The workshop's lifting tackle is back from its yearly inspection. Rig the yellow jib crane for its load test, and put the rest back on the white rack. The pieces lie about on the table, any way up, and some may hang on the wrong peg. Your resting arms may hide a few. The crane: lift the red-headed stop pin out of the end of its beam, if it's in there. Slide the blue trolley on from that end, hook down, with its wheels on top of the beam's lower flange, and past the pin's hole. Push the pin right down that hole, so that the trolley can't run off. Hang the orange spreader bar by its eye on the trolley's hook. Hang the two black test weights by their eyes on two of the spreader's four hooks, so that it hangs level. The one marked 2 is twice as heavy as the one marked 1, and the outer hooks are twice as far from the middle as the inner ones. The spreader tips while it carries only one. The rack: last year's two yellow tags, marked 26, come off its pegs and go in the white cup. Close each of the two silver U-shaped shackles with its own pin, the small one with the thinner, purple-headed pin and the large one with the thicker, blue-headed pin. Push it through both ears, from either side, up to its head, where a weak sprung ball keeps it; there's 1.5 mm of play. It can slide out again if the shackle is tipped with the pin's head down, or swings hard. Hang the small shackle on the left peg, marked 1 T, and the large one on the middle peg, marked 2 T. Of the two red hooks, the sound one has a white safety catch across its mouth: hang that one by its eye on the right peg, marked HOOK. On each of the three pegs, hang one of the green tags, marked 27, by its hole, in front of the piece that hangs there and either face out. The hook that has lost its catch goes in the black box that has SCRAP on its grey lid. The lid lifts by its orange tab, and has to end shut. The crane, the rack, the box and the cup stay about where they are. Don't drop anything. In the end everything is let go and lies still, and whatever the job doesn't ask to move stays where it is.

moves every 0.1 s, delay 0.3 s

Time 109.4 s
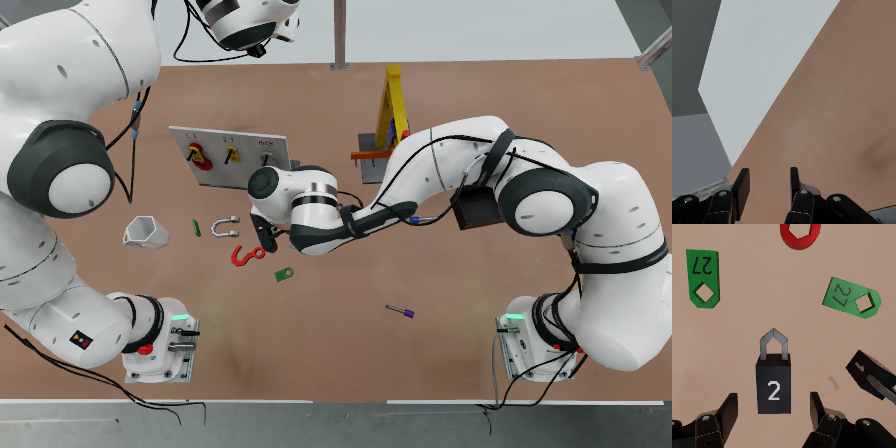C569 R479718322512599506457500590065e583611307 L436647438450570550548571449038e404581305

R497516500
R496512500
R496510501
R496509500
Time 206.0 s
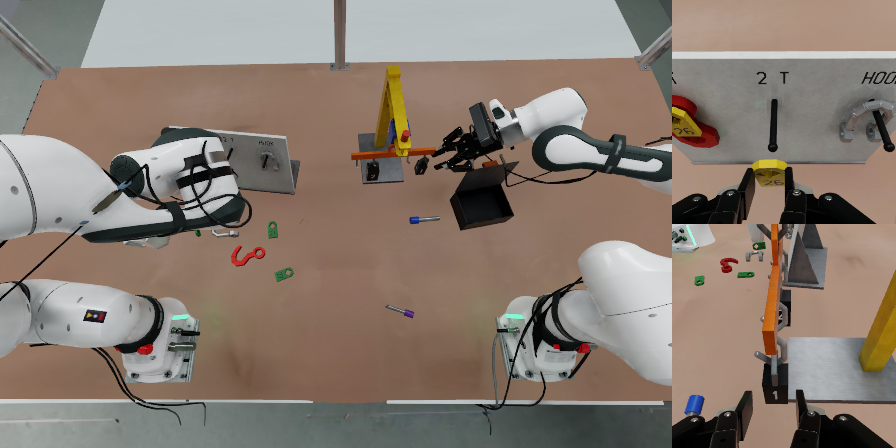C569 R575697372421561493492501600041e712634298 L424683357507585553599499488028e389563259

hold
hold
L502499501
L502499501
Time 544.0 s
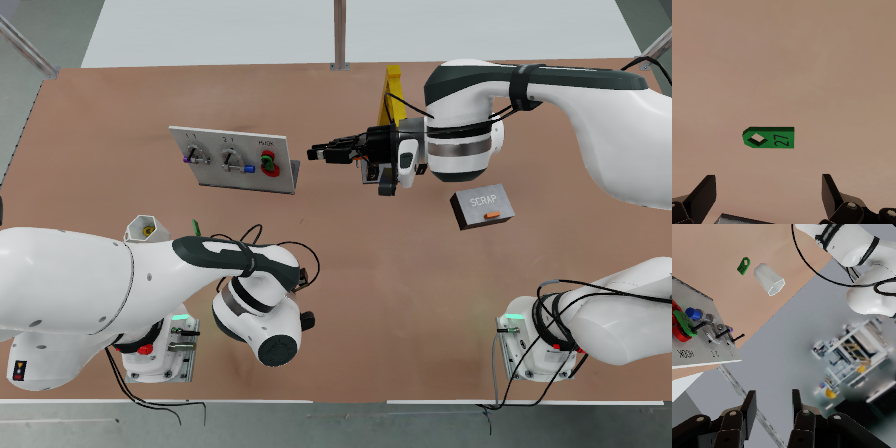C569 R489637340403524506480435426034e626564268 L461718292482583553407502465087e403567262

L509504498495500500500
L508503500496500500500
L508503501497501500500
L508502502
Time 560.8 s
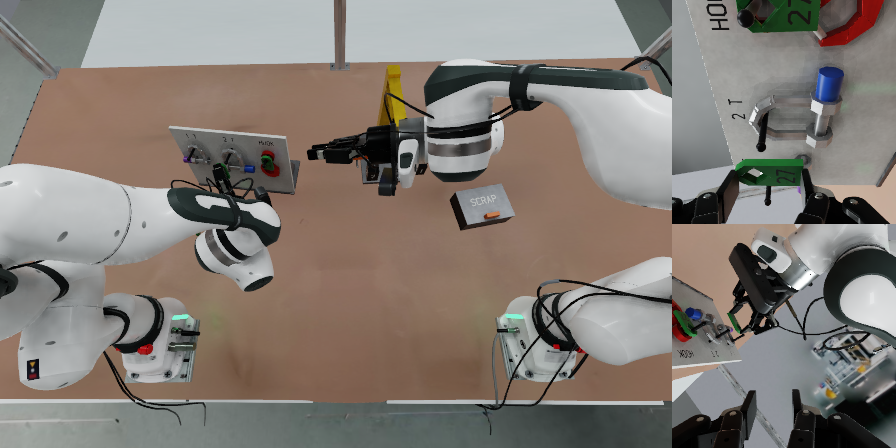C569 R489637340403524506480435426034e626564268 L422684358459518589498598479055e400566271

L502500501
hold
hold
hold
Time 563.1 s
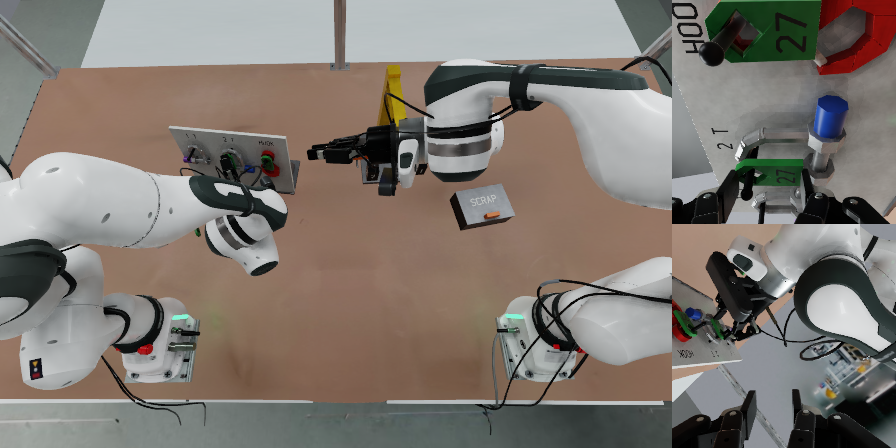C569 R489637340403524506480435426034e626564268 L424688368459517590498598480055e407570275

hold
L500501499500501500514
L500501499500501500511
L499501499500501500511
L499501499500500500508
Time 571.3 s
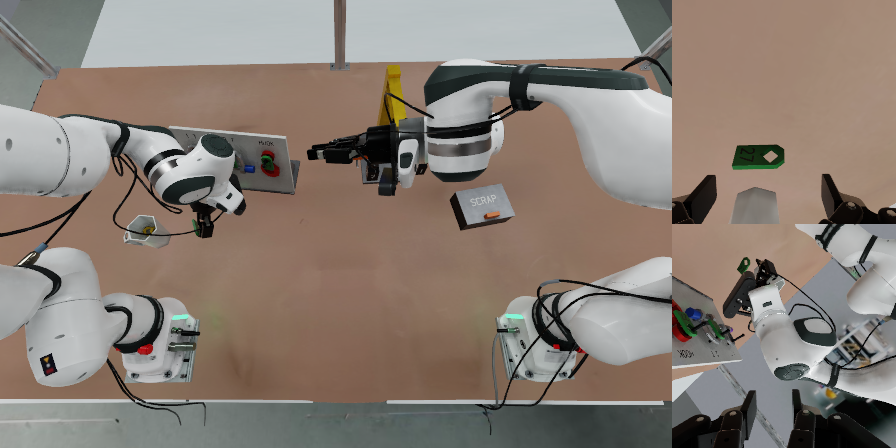C569 R489637340403524506480435426034e626564268 L397717330455587481536498407086e387565279

L492509512502498502500
L492509512502498502500
L491509512502498502500
L491509512502498502500
L491508511502498502500
L493507510501498502500
L494506509
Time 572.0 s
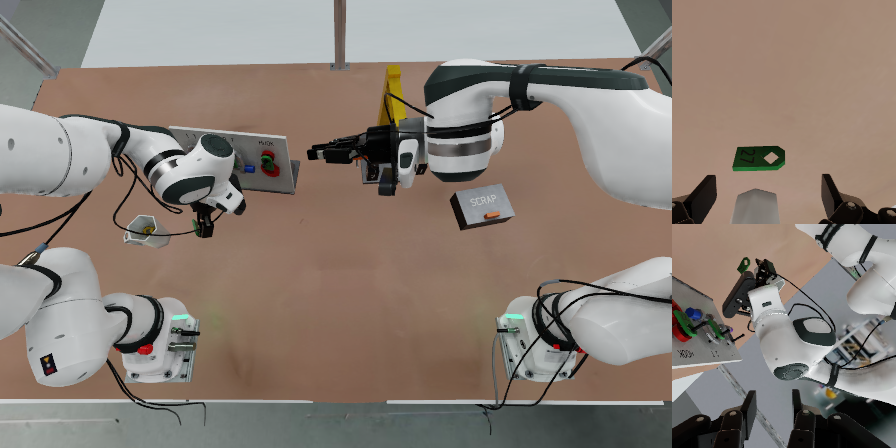C569 R489637340403524506480435426034e626564268 L396718331455587481536498407086e387565279

L494505509
L494505509
L494505509
L494505509
L494505509
L495504509
L497503508
L499501506
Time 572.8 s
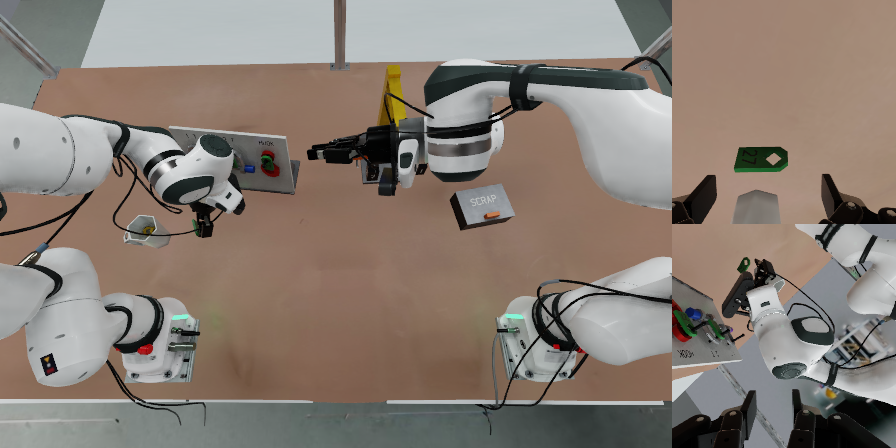C569 R489637340403524506480435426034e626564268 L395719331455587481537499407086e388566280

L501500504
L501499503
L502499502
L502499502
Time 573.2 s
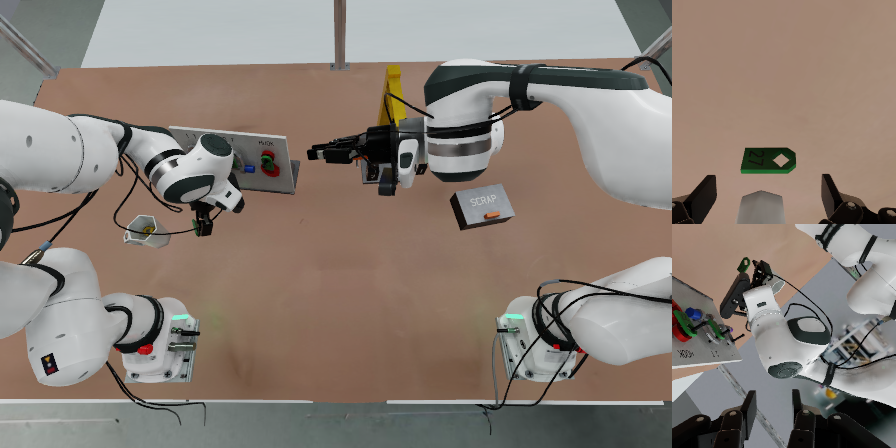C569 R489637340403524506480435426034e626564268 L394720333454587481538500408086e390566281

L502499502
L502499502
L501499502
hold
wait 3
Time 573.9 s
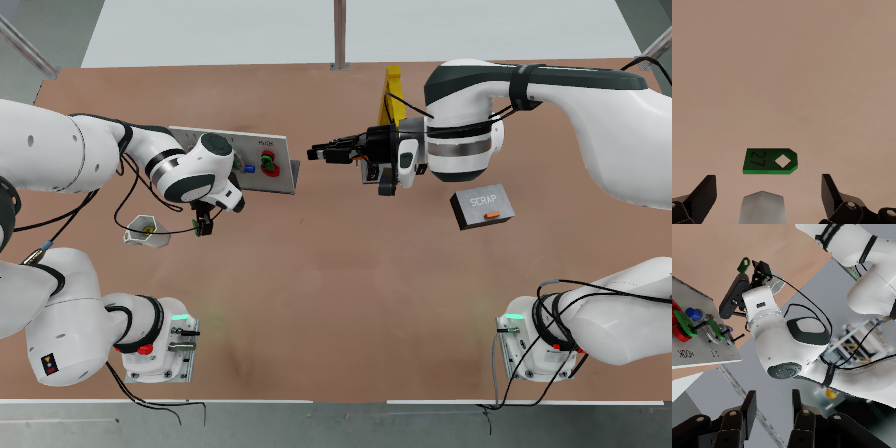C569 R489637340403524506480435426034e626564268 L394719333454587481538500408086e391567281

L497506499
L494511498
L491517497
L489520495
L489520493
L491516493
L493513493
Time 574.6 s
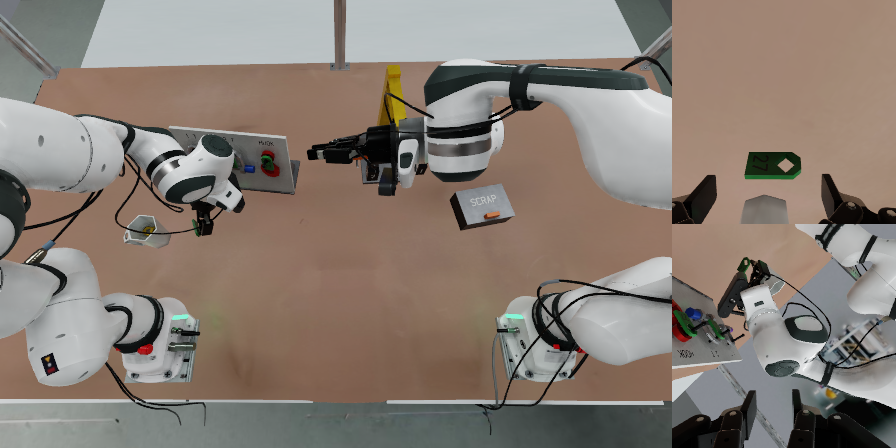C569 R489637340403524506480435426034e626564268 L393722334454587481538500407086e393567283

L494510493
L494510492
L495508492
L496508492
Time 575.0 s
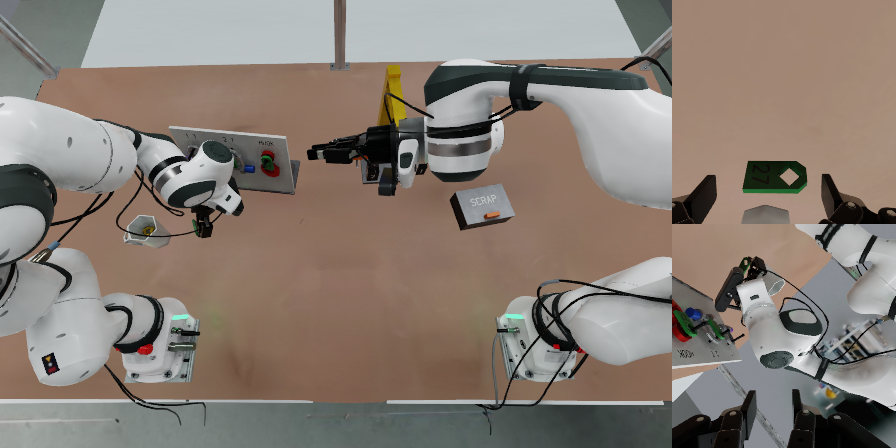C569 R489637340403524506480435426034e626564268 L391727333453586481538501407086e397569285

L496508492
L497507492
L497506492
L498504492
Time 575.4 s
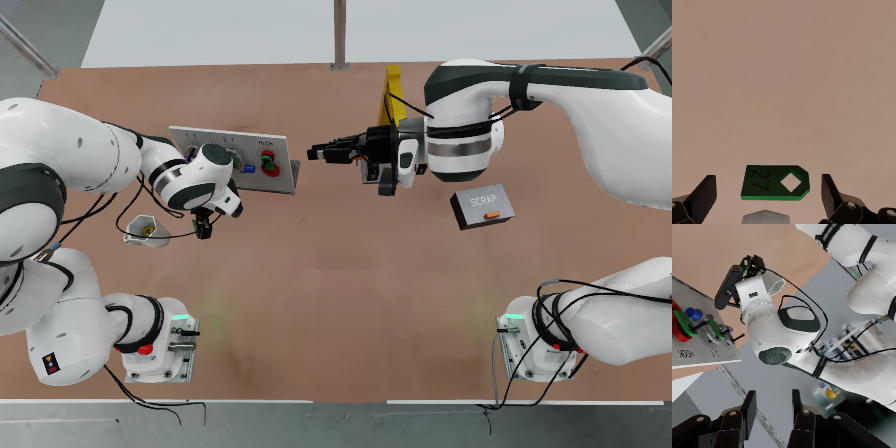C569 R489637340403524506480435426034e626564268 L390729333453586481538501407086e399570286

L499503493
L499502493
L499502493
L499502493
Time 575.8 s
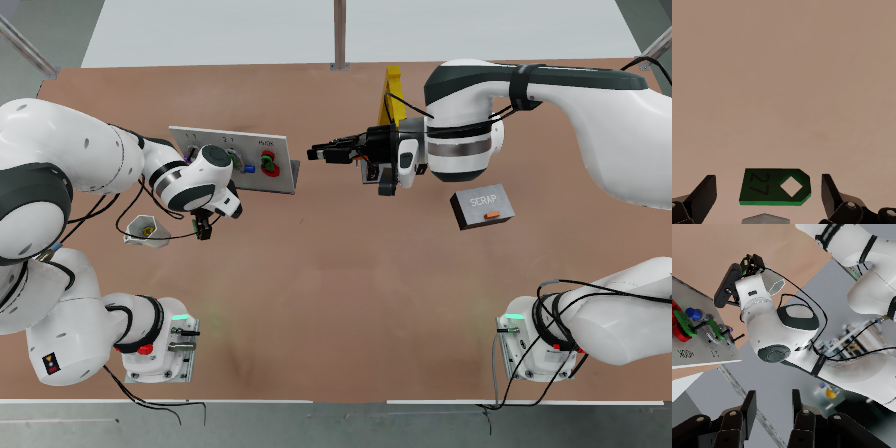C569 R489637340403524506480435426034e626564268 L389730333452586481538501407086e400570287

L500502493
L500502493
L500502493
L500502493
L500502493
L499501493
L500500495
L501499497
L501498498
L502498499
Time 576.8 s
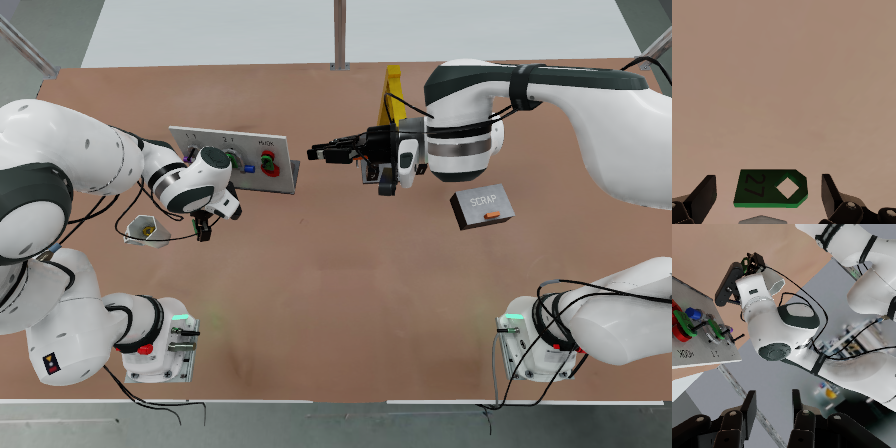C569 R489637340403524506480435426034e626564268 L388730331453586481538500407086e400570287

L501498499
L502498499
L502498499
L502498499
L502498499
L501498499
L501498499
L502498498500500500460
L502498498500500500460
L502494498500500500460
L502490498500500500460
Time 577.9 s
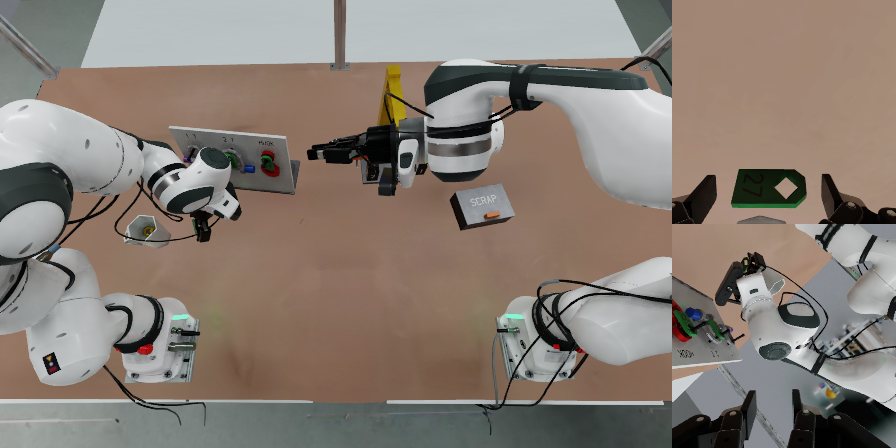C569 R489637340403524506480435426034e626564268 L388730331453586481538500407086e400570287

L502479498500500500460
L501469498500500500460
L501464498500501500460
L501462500
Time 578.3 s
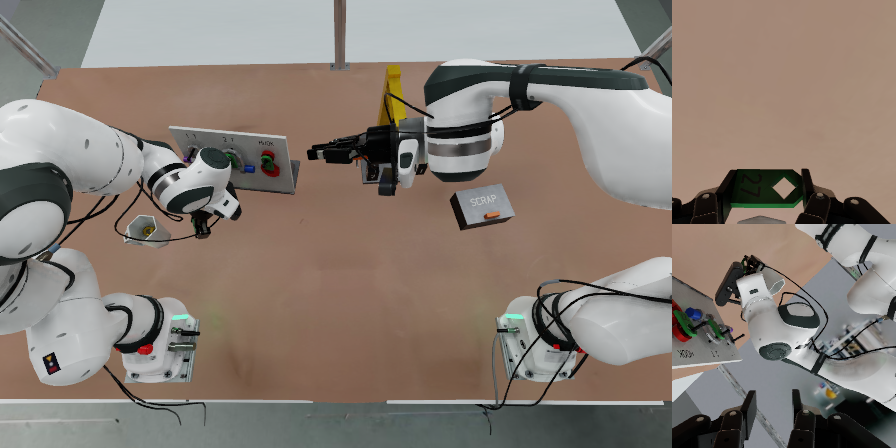C569 R489637340403524506480435426034e626564268 L388730331453586481538500407056e399570286

L500470501
L498479500
L497487500
L495491499502501502490
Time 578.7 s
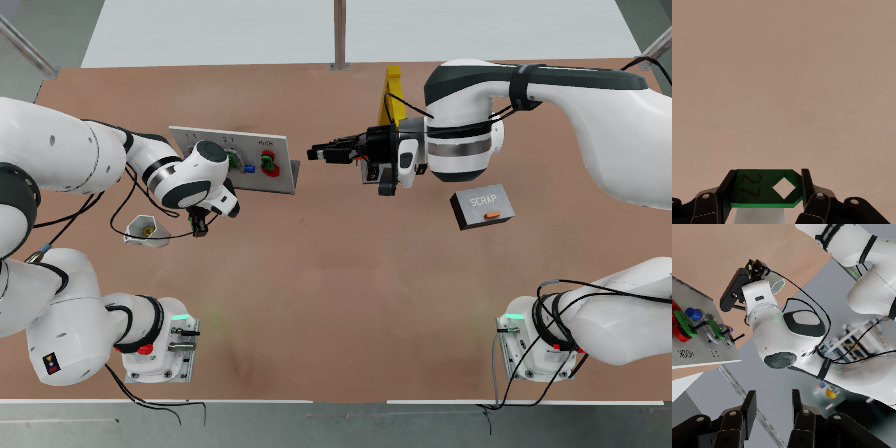C569 R489637340403524506480435426034e626564268 L390723331454586479538498408056e392567283

L494492499502501503490
L495492500502501503490
L495492501502501503490
L495492501502501503490
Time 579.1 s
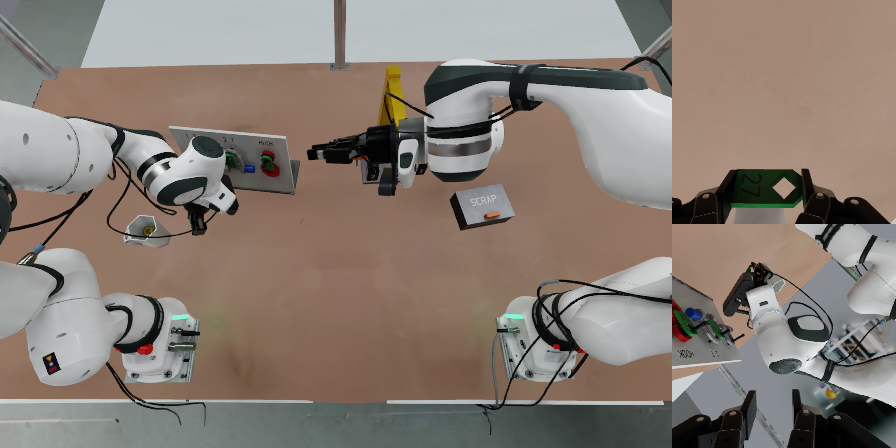C569 R489637340403524506480435426034e626564268 L390721331455587479538497408056e389566281

L495492501502501503490
L495492501502501503490
L495492501502501503490
L497493501
L500494500
L501496499
L500497499
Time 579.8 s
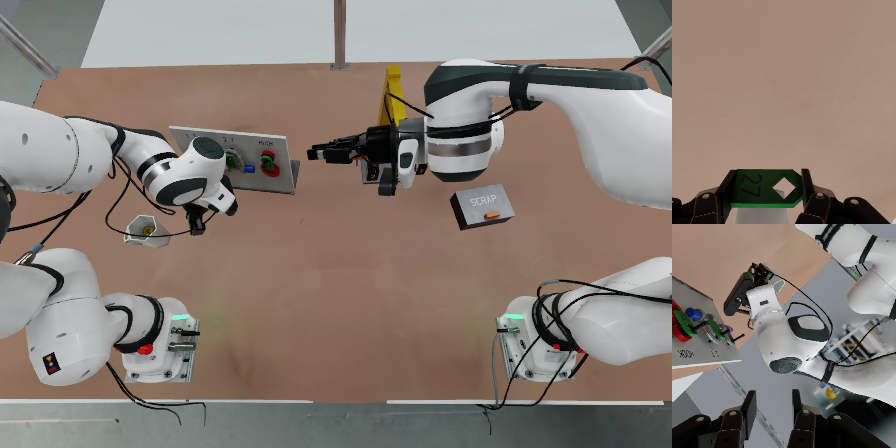C569 R489637340403524506480435426034e626564268 L389721331453586480537499407056e388566281

L500498499
hold
hold
hold
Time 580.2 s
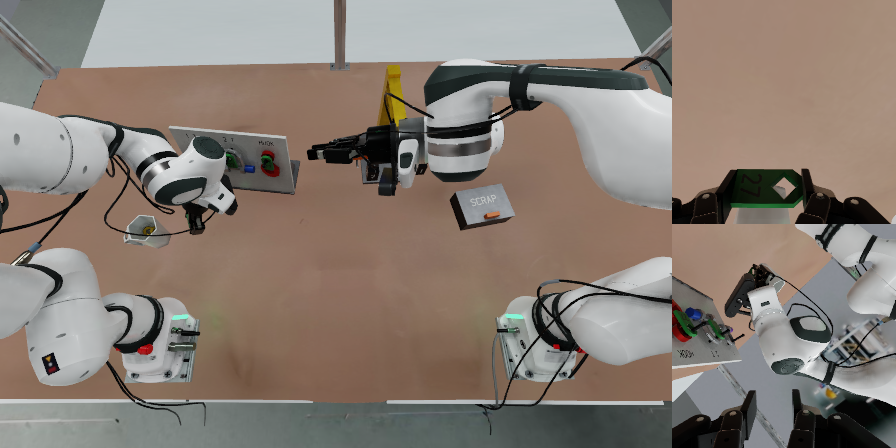C569 R489637340403524506480435426034e626564268 L389720331453586481537500407056e387566281

hold
L501498500498503499490
L502497501496506498490
L505495498490512495490
L507493496486516493490
L510492493482518492490
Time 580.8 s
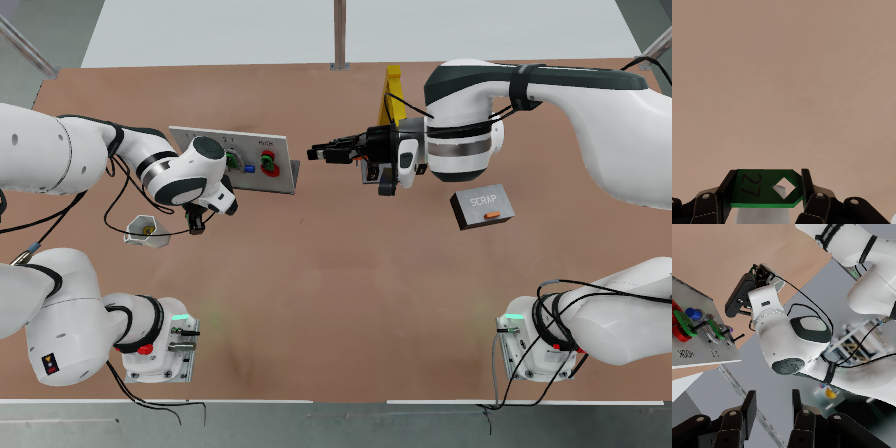C569 R489637340403524506480435426034e626564268 L389719331453586481536499407056e387566280

L514492490481518490490
L518494489480518490490
L519495489480518490490
L520496489480518490490
